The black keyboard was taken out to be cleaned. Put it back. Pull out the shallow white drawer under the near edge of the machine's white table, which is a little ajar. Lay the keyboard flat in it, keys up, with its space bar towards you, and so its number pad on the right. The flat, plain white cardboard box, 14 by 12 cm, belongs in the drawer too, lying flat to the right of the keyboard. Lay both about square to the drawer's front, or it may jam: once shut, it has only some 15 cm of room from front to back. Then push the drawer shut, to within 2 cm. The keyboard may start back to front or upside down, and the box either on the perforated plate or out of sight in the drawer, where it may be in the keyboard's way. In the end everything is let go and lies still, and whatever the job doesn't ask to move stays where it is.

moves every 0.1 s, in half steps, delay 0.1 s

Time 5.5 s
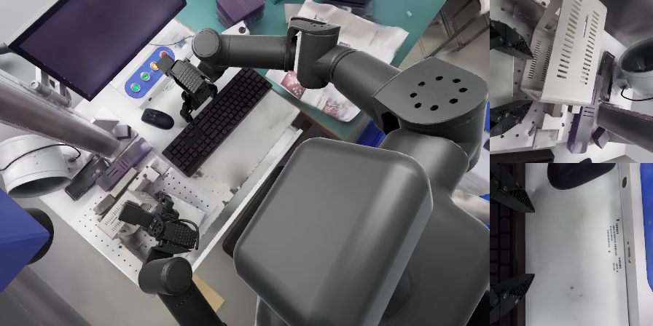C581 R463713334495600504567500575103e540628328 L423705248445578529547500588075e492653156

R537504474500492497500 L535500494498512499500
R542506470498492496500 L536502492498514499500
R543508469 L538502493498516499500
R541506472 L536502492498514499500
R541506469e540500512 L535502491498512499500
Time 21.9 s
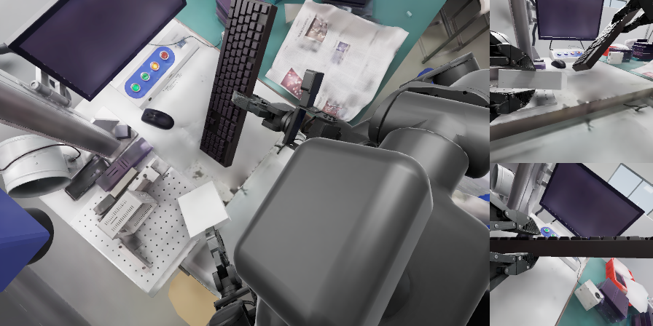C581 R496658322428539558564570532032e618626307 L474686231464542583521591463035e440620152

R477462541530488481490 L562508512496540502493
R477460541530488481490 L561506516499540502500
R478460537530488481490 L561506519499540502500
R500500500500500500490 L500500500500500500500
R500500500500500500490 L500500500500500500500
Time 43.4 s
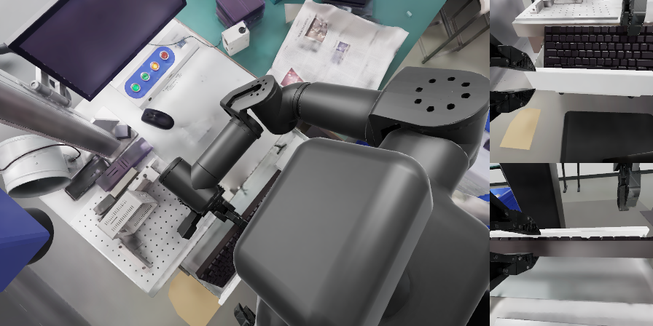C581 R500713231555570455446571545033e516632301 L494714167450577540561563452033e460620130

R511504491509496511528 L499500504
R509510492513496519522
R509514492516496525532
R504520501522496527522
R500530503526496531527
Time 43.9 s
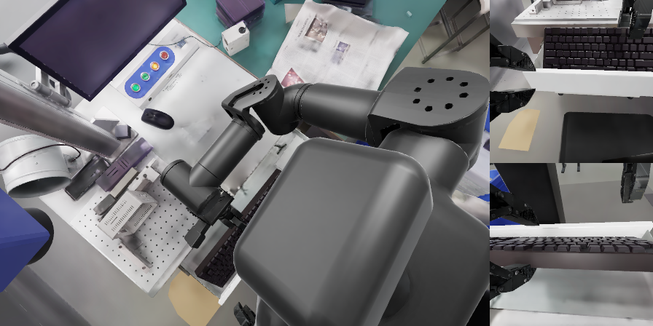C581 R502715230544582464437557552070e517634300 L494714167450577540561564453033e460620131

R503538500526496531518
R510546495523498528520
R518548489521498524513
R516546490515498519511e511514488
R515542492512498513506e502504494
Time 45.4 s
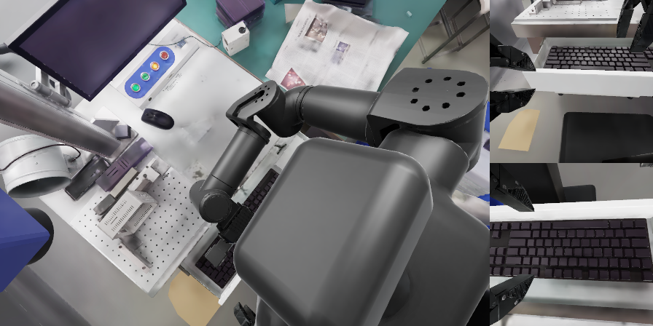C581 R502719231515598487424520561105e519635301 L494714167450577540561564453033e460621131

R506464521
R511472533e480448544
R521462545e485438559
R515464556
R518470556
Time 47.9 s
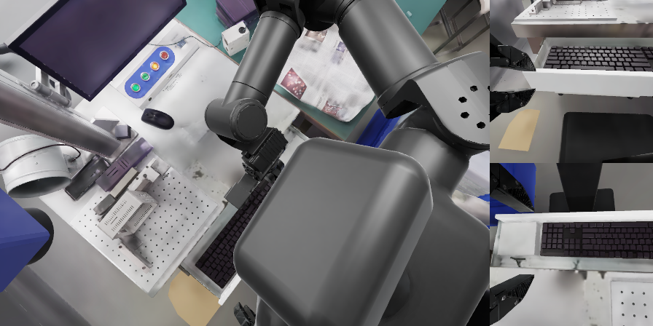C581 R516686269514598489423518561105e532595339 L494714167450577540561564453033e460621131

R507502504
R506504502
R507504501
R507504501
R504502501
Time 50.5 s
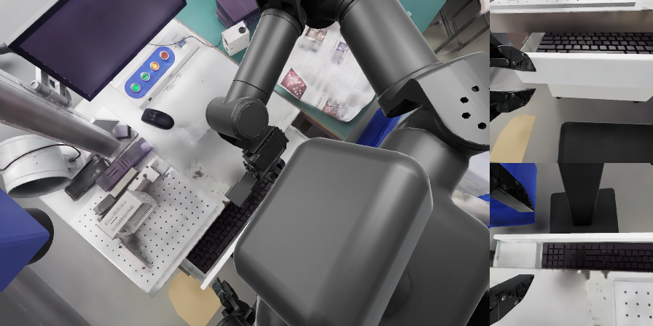C581 R517687270515598489423518561105e532594339 L476728182452578539562562451032e452622137

L438494549
L441494549
L441494549
L446494543
L453494538
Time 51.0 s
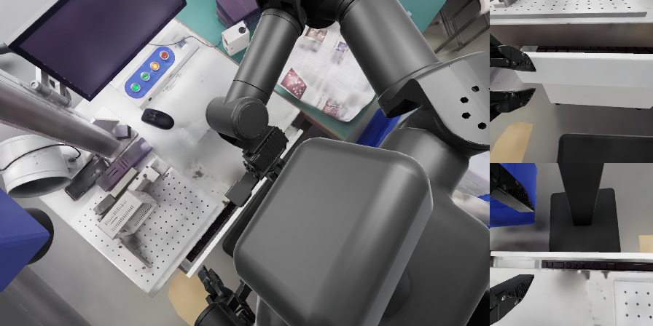C581 R517687270515598489423518561105e532594339 L462729193452578539562562452032e448619140

L461494532
L465494528
L469494523
L472494523
L484490512
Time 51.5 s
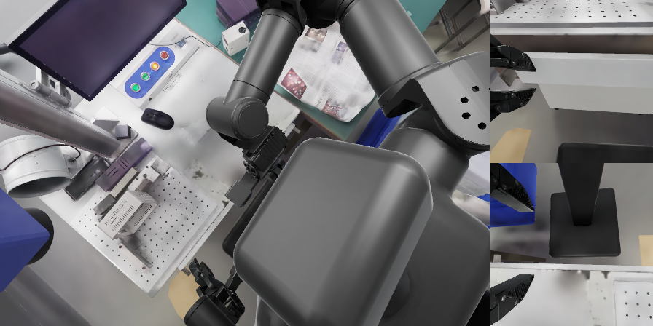C581 R517687270515598489423518561105e532594339 L456728198451578539561563452032e445618141

L497484503
L518476486
L530474475
L530484475
L526486480
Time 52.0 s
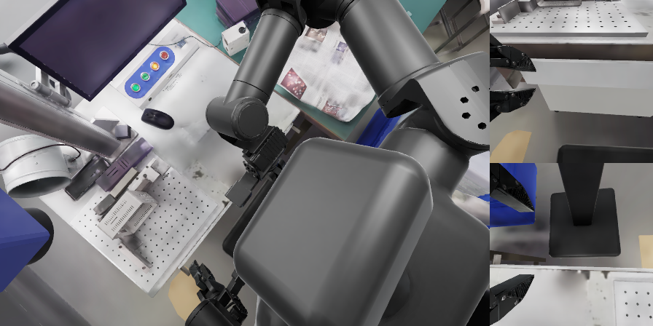C581 R517687270515598489423518561105e532594339 L457724197450577540560564453032e446616140

L523486483
L522488482
L516490485
L513492488
L511494491
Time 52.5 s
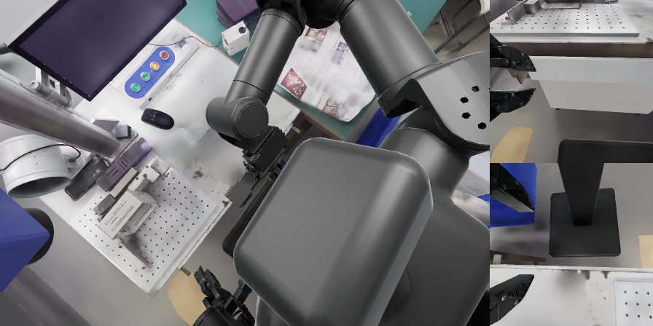C581 R517687270515598489423518561105e532594339 L462721193450577540560564453032e447615137

L511494491
L511492491
L512492489
L511494491
L505498494
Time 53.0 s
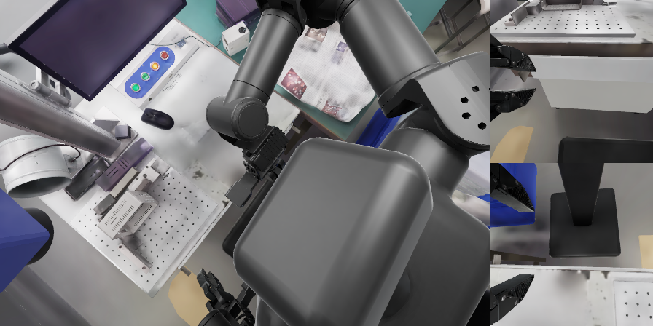C581 R517687270515598489423518561105e532594339 L464719191450577540560564453032e448615137

hold
hold
hold
hold
hold
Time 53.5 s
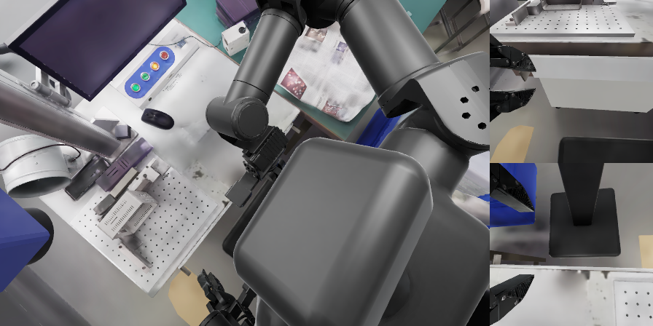C581 R517687270515598489423518561105e532594339 L465719191450577540560564453032e448614136

hold
hold
hold
hold
hold
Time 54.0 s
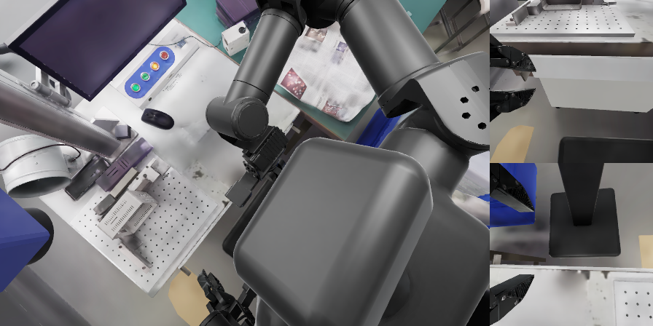C581 R517687270515598489423518561105e532594339 L465719191450577540560564453032e448614136

hold
hold
hold
hold
hold
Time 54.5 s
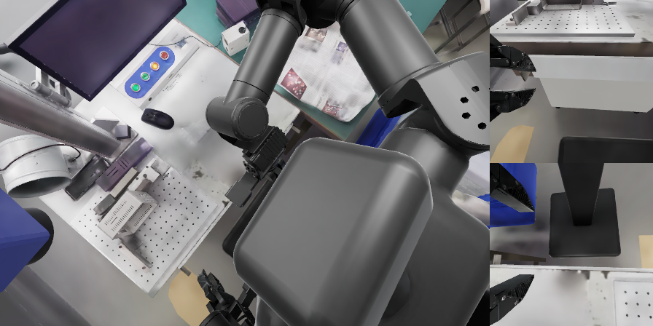C581 R517687270515598489423518561105e532594339 L465719191450577540560564453032e448614136

done
